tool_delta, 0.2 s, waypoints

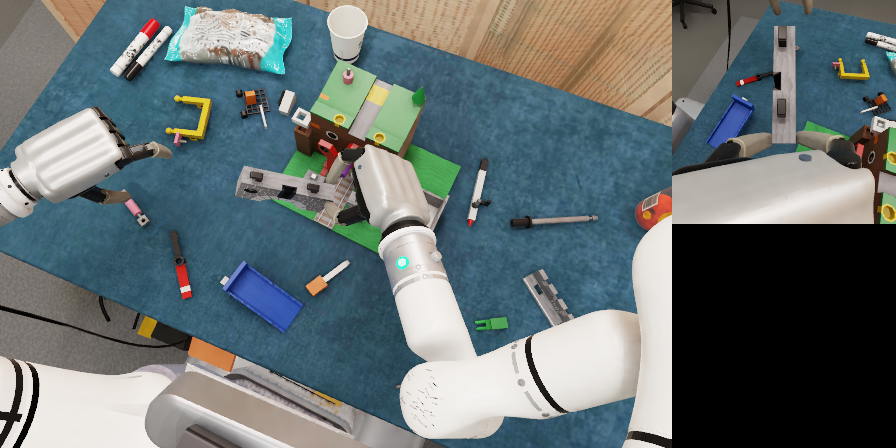R -7 545 212, -75 65 9, 9 -3 100, 21, tips -4 74 124, -2 120 131, -9 86 77, -27 86 72, -46 90 69. L -266 567 249, 41 90 17, 75 -44 50, 82, tips -3 48 136, -2 147 144, 10 86 85, 28 87 81, 46 93 78. Camera 767, 0 95 30, 100 0 0

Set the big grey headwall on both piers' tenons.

R427528514480470529479m500500500 L526480504507516486507t500501500i500499500
